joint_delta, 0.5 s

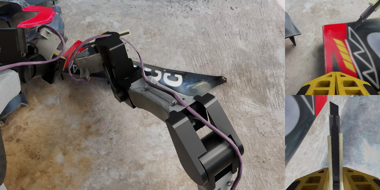R joints 32 119 77 14 16 -97, 510 38 124, 87 21 -45, 36 36 86, 15. L joints 3 109 67 -8 30 26, 473 169 82, 58 -47 -66, -59 -81 5, 0. Camera 4 11 856, 42 -9 -91, -4 -100 8

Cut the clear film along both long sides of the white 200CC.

R505513507498506500485 L499513493465475500500
